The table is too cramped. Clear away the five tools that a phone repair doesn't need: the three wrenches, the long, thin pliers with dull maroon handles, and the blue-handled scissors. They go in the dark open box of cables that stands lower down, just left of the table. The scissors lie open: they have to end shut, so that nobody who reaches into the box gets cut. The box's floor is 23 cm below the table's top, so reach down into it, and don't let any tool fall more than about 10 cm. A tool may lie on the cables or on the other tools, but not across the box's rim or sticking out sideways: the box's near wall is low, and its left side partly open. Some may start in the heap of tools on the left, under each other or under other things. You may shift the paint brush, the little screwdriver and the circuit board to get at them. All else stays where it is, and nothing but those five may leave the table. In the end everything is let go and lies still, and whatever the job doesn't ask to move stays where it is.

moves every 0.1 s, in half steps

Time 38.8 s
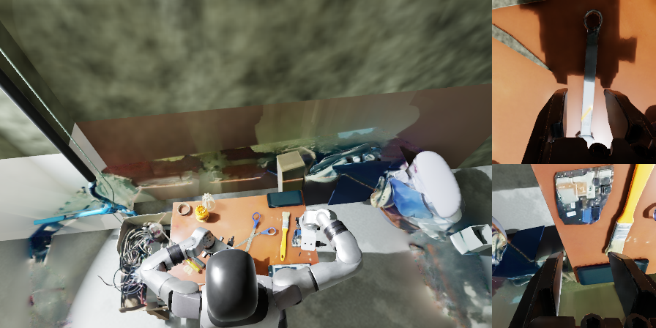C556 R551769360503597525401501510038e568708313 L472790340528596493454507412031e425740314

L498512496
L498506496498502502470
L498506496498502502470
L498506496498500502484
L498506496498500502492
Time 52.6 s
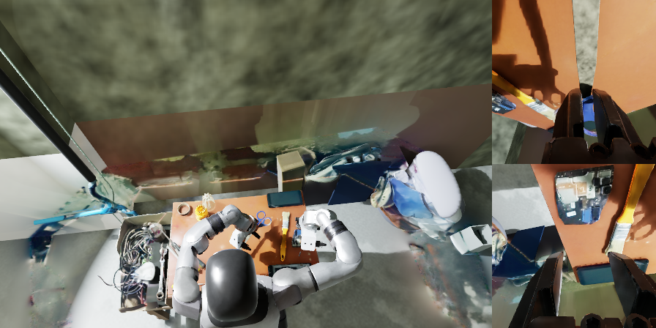C556 R551769360503597525401501510038e568708313 L503779363522594526422501562010e455731333

L406484460492476483491
L395474445492474477491
L378470442494468476491
L382466442498470476491
L377470451501468484491
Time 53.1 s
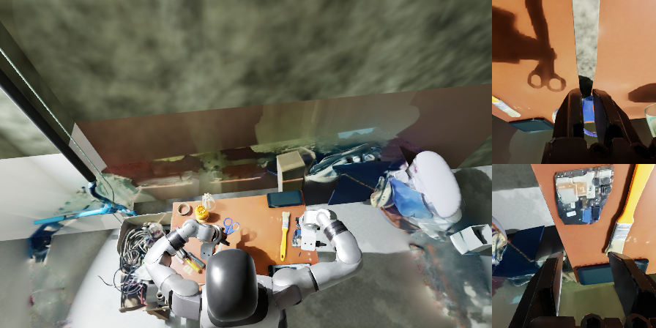C556 R551769360503597525401501510038e568708313 L473777353526592528409513540010e427735318

L376472457503468488491
L373478467503466494491
L365480474506464499491e450460392
L360484484507462509491e470458408
L355486491508462517491
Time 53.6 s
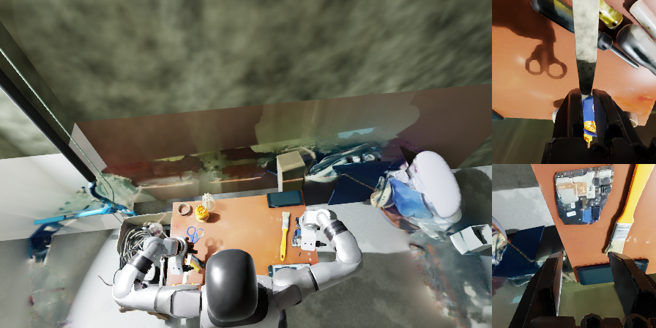C556 R551769360503597525401501510038e568708313 L443774344517593533402514513010e412727295

L345486500506458526491
L341492500502456528491
L338492502500456528491
L333496497496454528491
L342520490494462527491
